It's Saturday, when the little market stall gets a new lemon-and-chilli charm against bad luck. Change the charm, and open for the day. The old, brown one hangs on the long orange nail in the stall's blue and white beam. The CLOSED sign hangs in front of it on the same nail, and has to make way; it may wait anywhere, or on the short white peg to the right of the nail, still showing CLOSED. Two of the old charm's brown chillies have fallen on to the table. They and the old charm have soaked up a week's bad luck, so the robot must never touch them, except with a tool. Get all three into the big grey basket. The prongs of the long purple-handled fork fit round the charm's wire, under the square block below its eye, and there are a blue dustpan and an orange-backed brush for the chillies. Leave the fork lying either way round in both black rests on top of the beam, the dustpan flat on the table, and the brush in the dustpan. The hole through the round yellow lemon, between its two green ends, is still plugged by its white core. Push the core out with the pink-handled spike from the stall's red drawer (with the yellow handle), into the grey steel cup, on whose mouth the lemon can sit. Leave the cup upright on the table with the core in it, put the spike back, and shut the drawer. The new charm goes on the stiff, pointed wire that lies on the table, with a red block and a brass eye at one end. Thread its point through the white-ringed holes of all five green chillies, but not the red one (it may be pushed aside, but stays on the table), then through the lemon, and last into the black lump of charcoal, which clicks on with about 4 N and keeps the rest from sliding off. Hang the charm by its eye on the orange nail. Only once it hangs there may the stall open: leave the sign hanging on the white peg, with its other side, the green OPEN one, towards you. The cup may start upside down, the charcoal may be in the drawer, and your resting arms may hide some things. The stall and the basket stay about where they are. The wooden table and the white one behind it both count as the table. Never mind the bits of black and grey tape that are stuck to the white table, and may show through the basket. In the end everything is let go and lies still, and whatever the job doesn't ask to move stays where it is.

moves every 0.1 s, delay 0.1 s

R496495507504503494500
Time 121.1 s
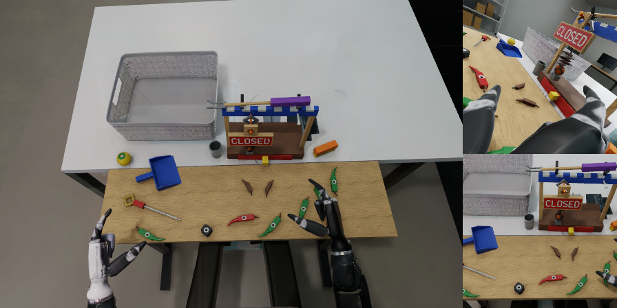C563 R535687311415499553548454575093e563700210 L428671289572493569437450560095e422698184

R492488514509506488500
R490482518512507487493
R488479520513506487493e504500522
R487479520512506487494e508498523
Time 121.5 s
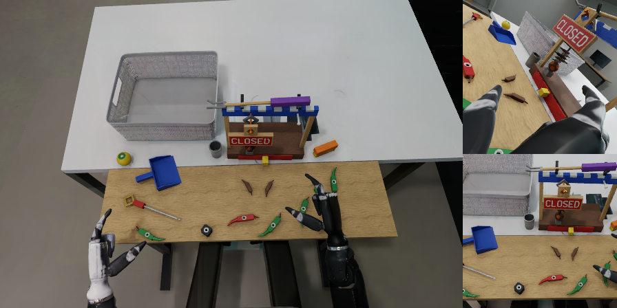C563 R532685316421507560544439566090e561701213 L428671289572493569437450560095e422698184

R487481519512506485500
R489480519512506486495
R488480519512506486500
R488480519512506486495e503497525
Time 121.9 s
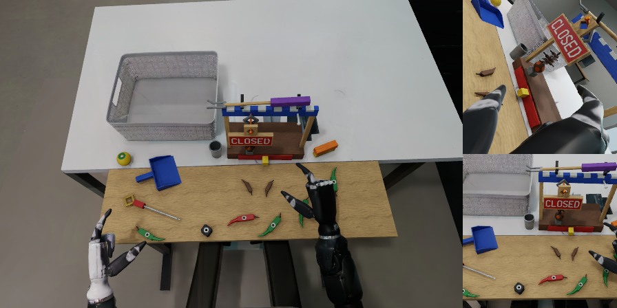C563 R528679323429514569533421551082e562700221 L428671289572493569437450560095e422698184

R488481519511506487500e504496526
R487481519512506486495
R488481519512506486500
R487481519511506486495
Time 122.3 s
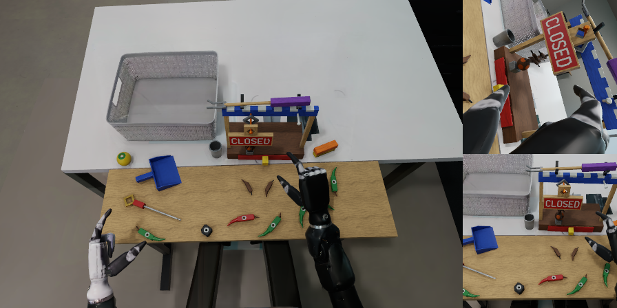C563 R524674329440517578520409536076e562699229 L428671289572493569437450560095e422698184

R487480519512506486500
R489484516509504491500
R491489513505502496500
R494492510504501497500
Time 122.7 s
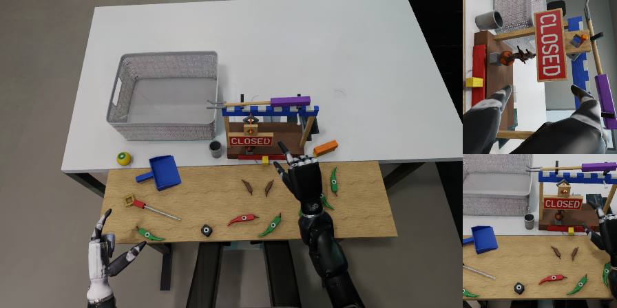C563 R520670336449517584506403523071e560698237 L428671289572493569437450560095e422698184

R495493508503501497500
R495494508503501498500
R495495508503501498500
R495495508503501497500
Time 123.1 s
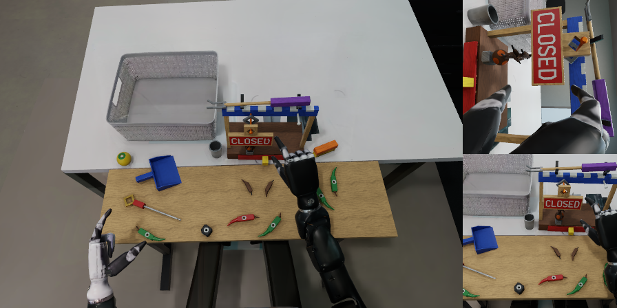C563 R518669339451516586502402520071e559697240 L428671289572493569437450560095e422698184

R496494505502501498500
R498495503
R498496501
R499496501
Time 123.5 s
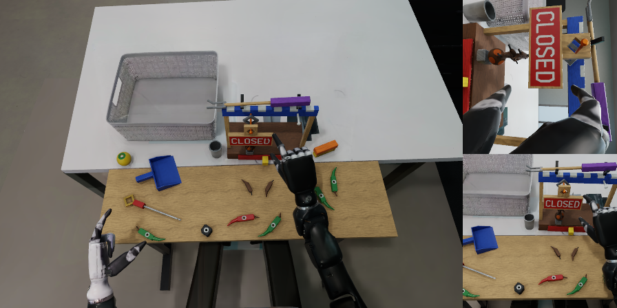C563 R517668340452516586500402519071e558696242 L428671289572493569437450560095e422698184

R499497501
R499497501
R499498501
hold
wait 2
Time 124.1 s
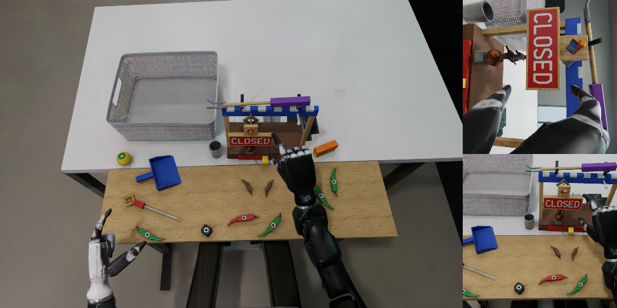C563 R517667340452516586500402518071e558696243 L428671289572493569437450560095e422698184

hold
R498501505
R496501509
R495500509
R495499508
R495500507
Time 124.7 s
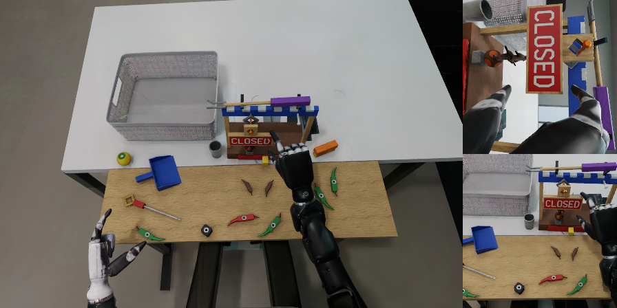C563 R516668343452516586500402519071e557695245 L428671289572493569437450560095e422698184

R496500507501500500500
R496500507
R497500506
R498499503501500501460
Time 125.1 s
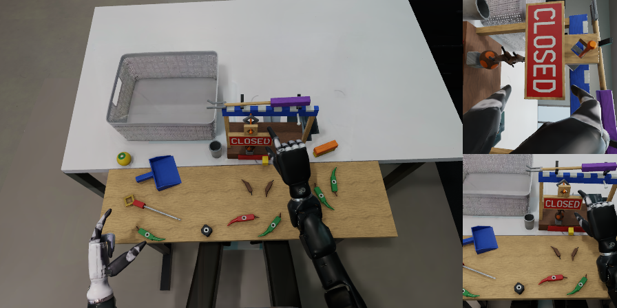C563 R514669346453516587500402518071e555695248 L428671289572493569437450560095e422698184

R499499501501500501460
R499500500500500500460
R500500500500500500461
R500500500500500500461
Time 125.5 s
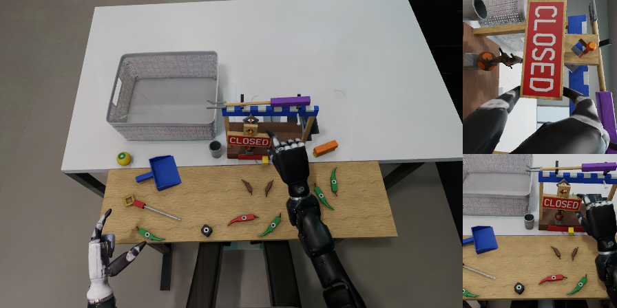C563 R514668346452515587501401517043e555694248 L428671289572493569437450560095e422698184

R500499500500500500461
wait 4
R502495498501498496490
R504489497502497492490
R504491488503498493490
R504494480502499497490
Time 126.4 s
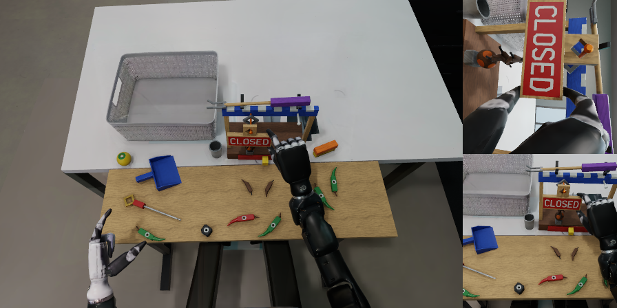C563 R514666346452517586495401516043e558694248 L428671289572493569437450560095e422698184

R517500480
R531504483
R528504491
R529504497
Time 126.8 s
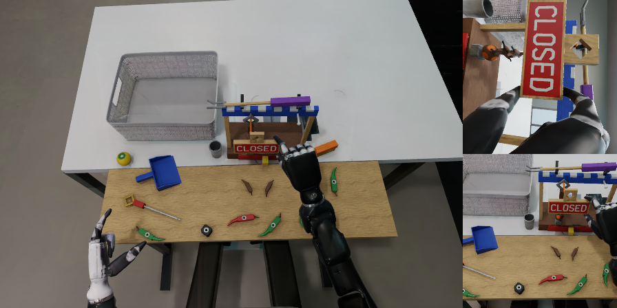C563 R520664340451516586493401515043e564695244 L428671289572493569437450560095e422698184

R533502500
R535501501
R537502503500501500490
R532502503
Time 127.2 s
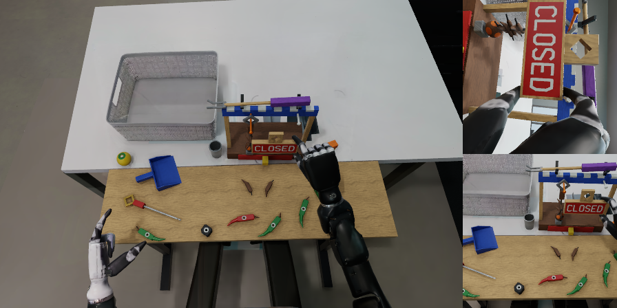C563 R531665340450516585493401515043e571693242 L428671289572493569437450560095e422698184

R528502503
R524501502
R515500501
R510500504e513492504
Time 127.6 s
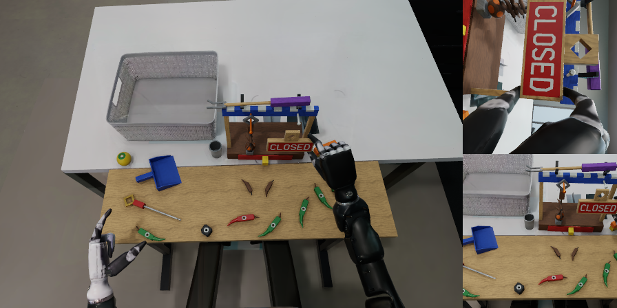C563 R540665341450517585493401516043e577691242 L428671289572493569437450560095e422698184

R506500507e512491508
R505499508
R505496508
R504497508
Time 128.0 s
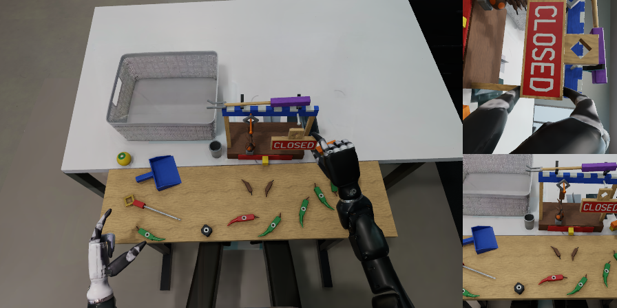C563 R543666343451517585493402516043e580689244 L428671289572493569437450560095e422698184

R504498507
R503498507
R503497504e507494506
R501497502e507495504
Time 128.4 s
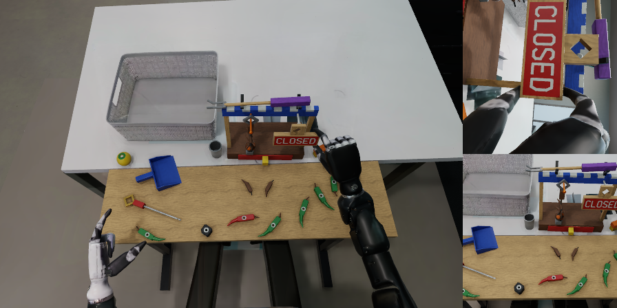C563 R544666346451517585494402516043e580688246 L428671289572493569437450560095e422698184

R502498500
R502497500
R502498500
R501498500
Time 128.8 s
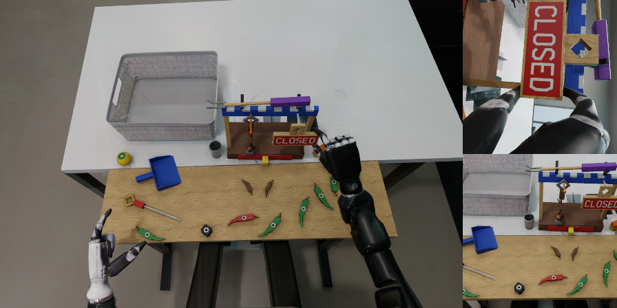C563 R544666346450517585493402516043e582687247 L428671289572493569437450560095e422698184

hold
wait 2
R501500507501500501490
R501500513
R500500511
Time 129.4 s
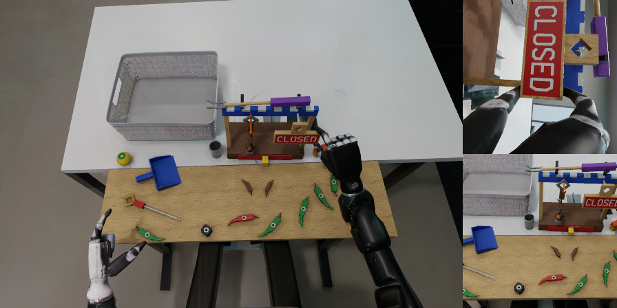C563 R545666348451516586494401515043e582686248 L428671289572493569437450560095e422698184

R498499509
R498501510
R498501510
R497500507
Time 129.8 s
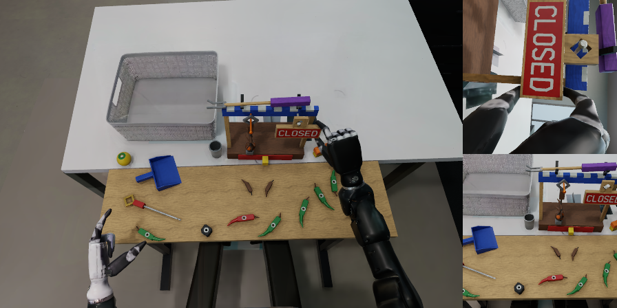C563 R546666352452516586494401515043e581685252 L428671289572493569437450560095e422698184

R497503503e503495506
R497506501e504495504
R497509501
R500508502
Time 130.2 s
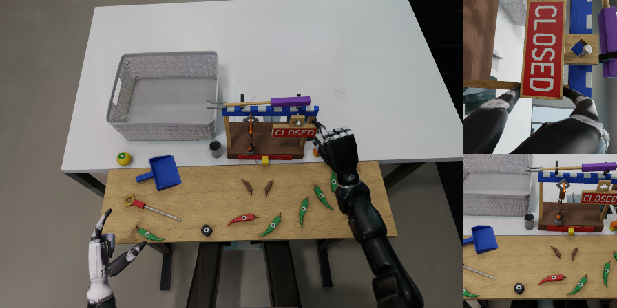C563 R544668353450515585495401514043e581683254 L428671289572493569437450560095e422698184

R499505501
R499503500
R499503500
R499503500
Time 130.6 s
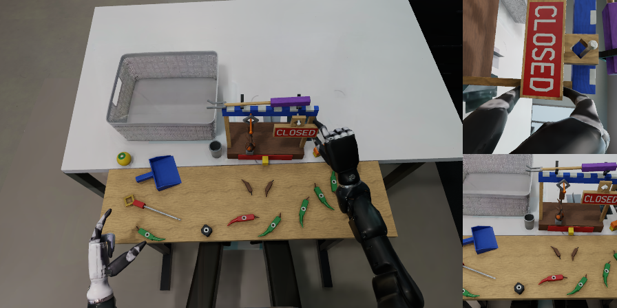C563 R545668353451515586495401514043e581683255 L428671289572493569437450560095e422698184

R499503500
R499503500
R500502500
R500502500
R500502500
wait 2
R500501500500500500520
R500501500500500500520
R500501500500500500515
R499499500500500500505
hold
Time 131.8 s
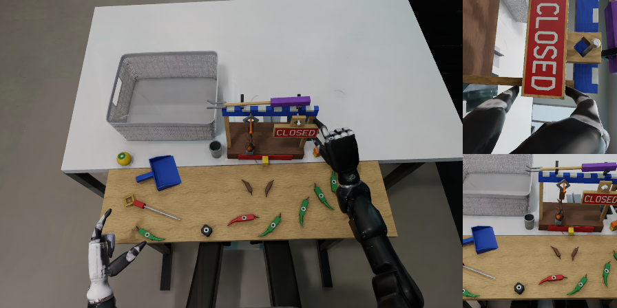C563 R545669354451515586494401515052e581683255 L428671289572493569437450560095e422698184

hold
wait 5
R505498491 L510494509498503504490
R510497483 L520488519497505508490
R514499479 L527480523498508510500
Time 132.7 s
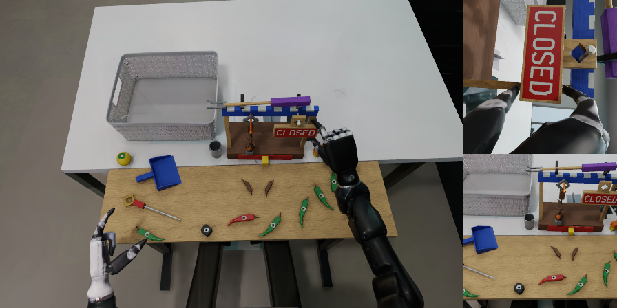C563 R544668352449515585494401514052e581683253 L430671291572497569439451562088e421698186

R515502486 L518483516500506506500
R514505489497502498500 L517483516500505506492
R515506490495503495500 L522485521497506508492
R518506489494503494500e522494484 L527479524498507509500
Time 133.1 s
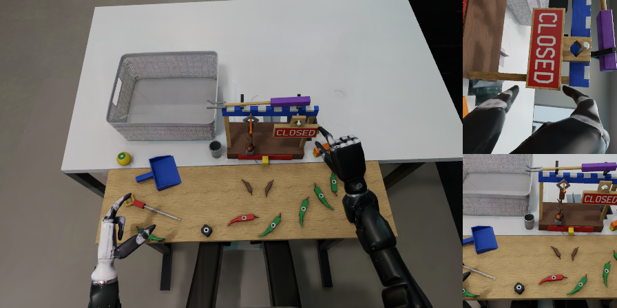C563 R548668346451518585492402517052e586684247 L438666299577507563449449569080e417699196

R514504492496502496500e517494489 L518481516500505507500
R511506497495502494500 L518481516500505507493
R510509501493504493500 L521483520498506508493
R510509502493504492500 L526478523498507509500
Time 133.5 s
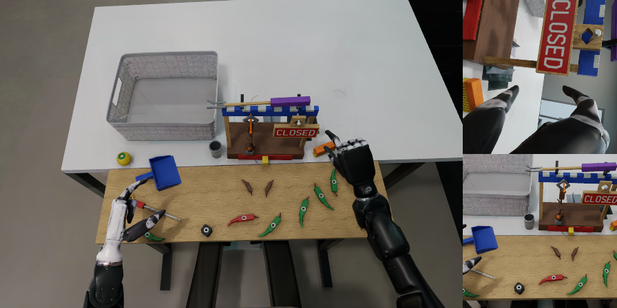C563 R553670345456528585486404525053e592682244 L446661306580518557459447575072e414699210

R508506501495502494500 L518481516500505507500e530507542
R506506502495502494496 L519476517501504502493
R506508503493503493500 L523479521499504505493
R505508504493503492500 L529472525500506503500
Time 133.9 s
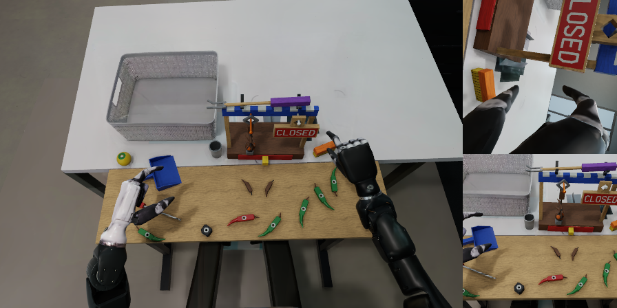C563 R555674346462540583479408534053e595681243 L453657313580533550473446580065e423700226

R504504503496502494500 L522476517501505501500
R504503504496502494500 L521481517500504502492e527488537
R504505505494503492500 L525486521498505505492e526485538
R505505506493504492500 L533483523498507505500
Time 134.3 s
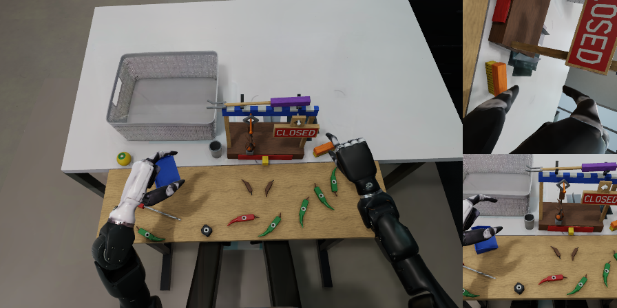C563 R557678347469551580472415544053e596679243 L460652320581539544480447583057e436697243

R503501505496502495500 L523484515500505503500
R502501505496502495500 L522486516499505504493
R504504506494503492500 L525490521497505506493e523480531
R504504507493503491500 L532486523497507506500e527475535
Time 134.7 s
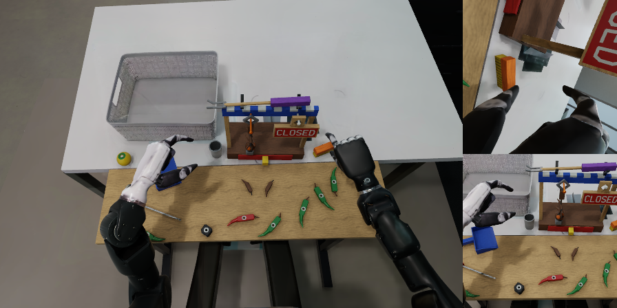C563 R558681348477561576467422553053e598677245 L469649328580547538489450586050e441691255

R503500505496502495500 L526485514499505503500
R503500505496502495500e497500506 L523486515498504505493
R504505506494503493500e496499507 L526489520496505507493
R503504507494503493500 L531486523495506508500e519468531
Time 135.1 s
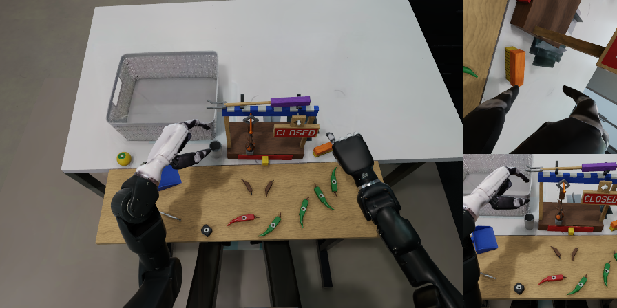C563 R560684350487570571461431561053e598675248 L478646335578555530498453588042e448684264

R500501505496502495500 L521487515497504506500e520476521
R501501505496502495500 L525485514497505505500
R503504506494503493500 L528487519495505508500
R504504508493503492500 L531487522494505510500
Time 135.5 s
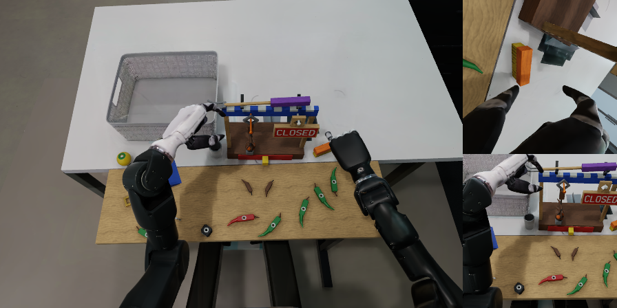C563 R560687352496576564458440568053e597674251 L487644342574564522507461592041e453674273

R504503509492504491494 L533485521494505511500
R505504509491505490494e491495517 L533487521492504512500e521455523
R503502508494503492500e491497514 L527488517493503510500e522460517
R500503507493503493500 L532486515494504510500
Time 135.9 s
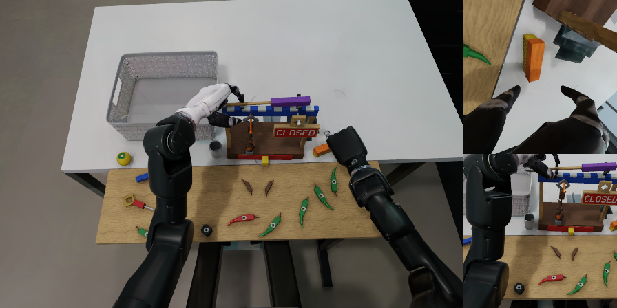C563 R563690354510583554456455578049e596671257 L497642351563577511516473595041e458659282

R502506507491504491500 L534489517493503512500
R500503507493503493500 L529490514495502510500
R499500508494503494500 L526492510497502508500
R500501506494503493500 L522498509497501507500
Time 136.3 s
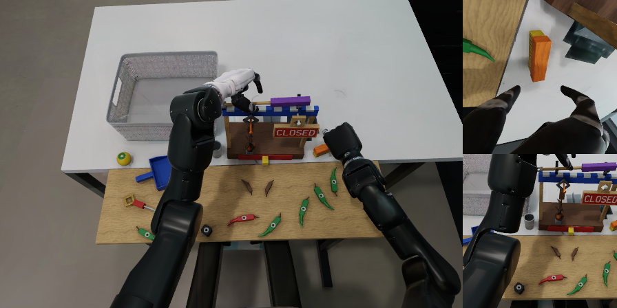C563 R564693355522588543456469585049e593669262 L507640357553585501522486597041e464644287

R499501506495502493500 L520501507497501507500
R499500505495502495500 L517500505498501506500
R499499504497501498500 L510498503500501503500e513487498
R498499505495502494500 L505497500e510496497
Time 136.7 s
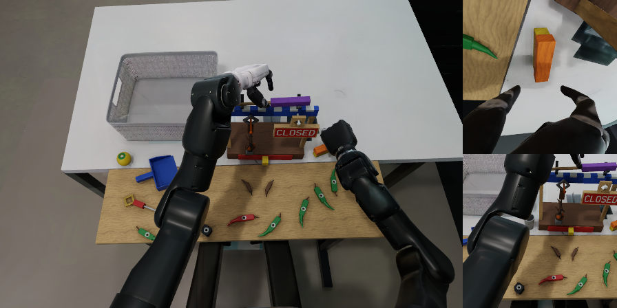C563 R564694357530589535457480588049e590666267 L513642360546589497523492597041e468636288

R498503506490505489500 L505498498
R493502507492503492500 L504499499
R491499507497501496500
R496503504497501496500
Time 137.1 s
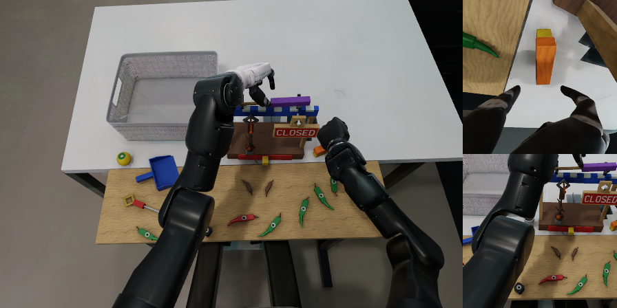C563 R564696358541588524460493592049e585664273 L514641360546589497523492597041e470635287

R498507503496502496500
R498506503497502496500
R497502502
R498500501
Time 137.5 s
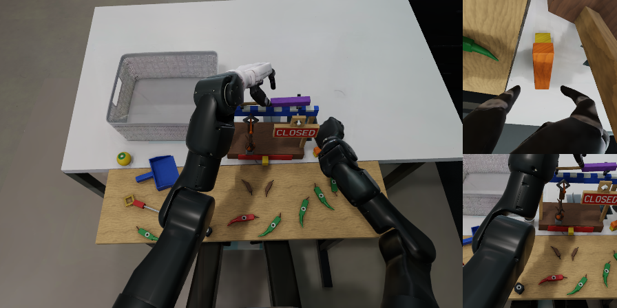C563 R563698359546587519462499593049e582663275 L514641360546589497524492597041e470635287

hold
R501499501
R501499501
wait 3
L502506499
L504510499
L506512498
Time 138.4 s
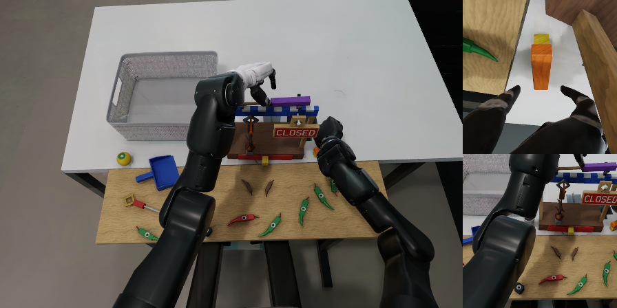C563 R563698359546587519463500593048e581663275 L515641360546589497523491597041e471635287

L503510499
L502508499
L502507499
L503509499
